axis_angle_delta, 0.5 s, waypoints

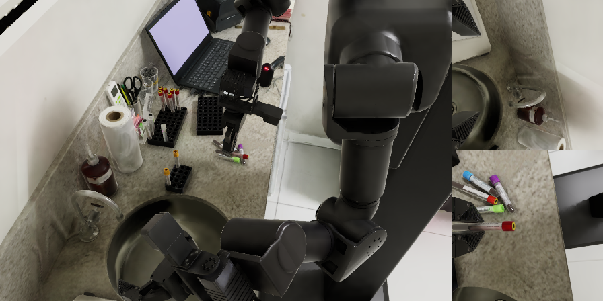R 280 -23 73, 11 8 -99, 15 98 10, 11. L 376 442 241, 76 -31 -58, -38 -92 -1, 103. Camera 145 741 932, 12 -66 -74, -98 -18 0

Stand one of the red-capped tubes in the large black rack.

right position: 1.4 -0.5 0.5; rotation: 0.67 0.36 -0.65 21.7; gripper: 0.0
